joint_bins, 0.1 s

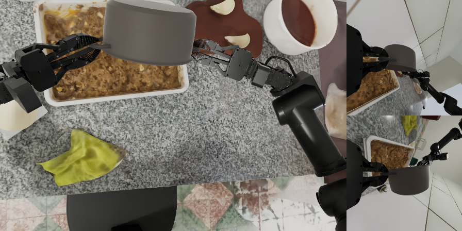R joints -38 -42 49 -75 -17 -22 38, 554 -71 182, 37 88 -29, 84 -19 50, 10. L joints -27 57 -43 -79 25 -39 -31, 523 188 233, 50 -86 -11, -73 -36 -58, 10. Camera 302 204 852, 9 -31 -95, -3 -95 31

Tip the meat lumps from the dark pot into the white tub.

129 134 127 144 145 105 114 0 127 115 132 154 106 100 140 0
